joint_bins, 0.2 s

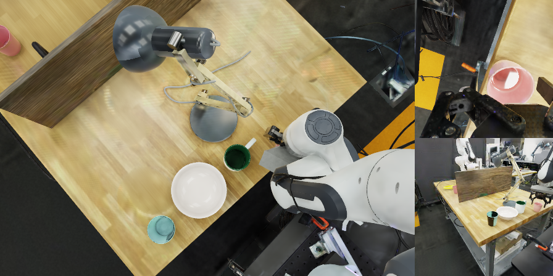R joints -38 18 5 -154 -12 171 53, 344 -204 49, -1 0 -100, 97 25 0, 88. Camera 418 37 1064, 10 -10 -99, -71 -71 0

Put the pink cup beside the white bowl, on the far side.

129 130 126 128 127 132 128 140
